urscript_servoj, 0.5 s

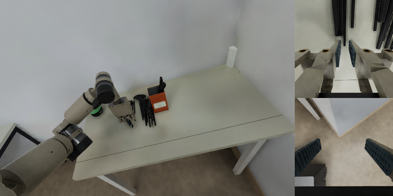R joints 117 -88 68 83 -11 -59 -154, 449 -433 -203, 41 -2 -91, -1 -100 2, 76. L joints 4 70 -46 -84 -52 115 -77, 540 437 31, 0 0 -100, 56 -83 0, 15. Base. Head 32 50. Camera 297 22 624, 51 49 -70, 47 -84 -25
servoj([2.0483, -1.5413, 1.1847, 1.4428, -0.1866, -1.0347, -2.6836]) # right
rq_move(0) # right
servoj([0.0683, 1.2243, -0.7980, -1.4602, -0.9092, 1.9993, -1.3356]) # left
rq_move(204) # left
set_base([0.000, 0.000, 0.0000])
set_head([0.5588, 0.8702])

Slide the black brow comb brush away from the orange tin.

servoj([0.0900, 1.2221, -0.7891, -1.4482, -0.8943, 1.9663, -1.3262]) # left
rq_move(205) # left
set_base([0.000, 0.000, 0.0006])
set_head([0.5572, 0.8701])
